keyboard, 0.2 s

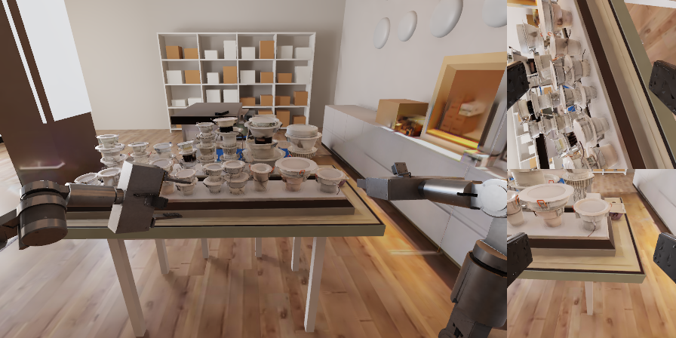R 344 290 603, -6 36 93, 100 1 6, 94. L -212 343 615, 57 43 70, -27 91 -33, 94. Base. Camera 487, 0 38 93, 100 1 0

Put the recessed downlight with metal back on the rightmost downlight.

B 7 7 0.0
